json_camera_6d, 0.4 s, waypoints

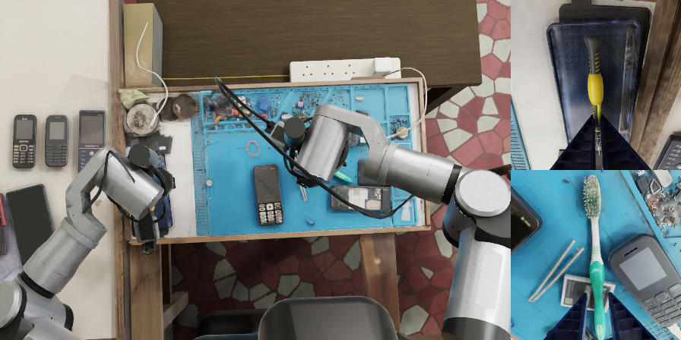R 132 -13 1405, 0 9 100, 51 -85 8, 25. L -219 32 1400, 0 10 100, -99 14 -2, 8. Camera 1417, 0 -9 -100
{"right": {"position": [0.132, -0.013, 1.405], "rotation": [-0.859, -0.510, 0.048, 0.513, -0.855, 0.080], "gripper": 0.025}, "left": {"position": [-0.219, 0.032, 1.400], "rotation": [0.143, 0.985, -0.096, -0.990, 0.142, -0.018], "gripper": 0.008}}

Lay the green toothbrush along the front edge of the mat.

{"right": {"position": [0.132, -0.013, 1.406], "rotation": [-0.859, -0.511, 0.048, 0.513, -0.855, 0.080], "gripper": 0.000}, "left": {"position": [-0.219, 0.032, 1.400], "rotation": [0.150, 0.985, -0.091, -0.989, 0.149, -0.020], "gripper": 0.032}}
